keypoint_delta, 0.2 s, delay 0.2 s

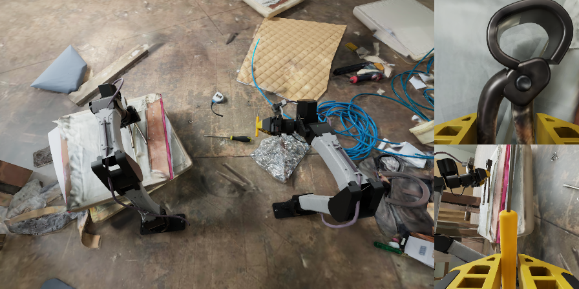R 185 634 383, -93 33 18, 36 91 21, 11. L -398 721 460, -13 93 35, 90 -4 43, 40. Camera 902, 1 90 43, 100 -1 0

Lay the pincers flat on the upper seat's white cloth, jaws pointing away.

R496504495503507495494488490 L497510504451504475525499509
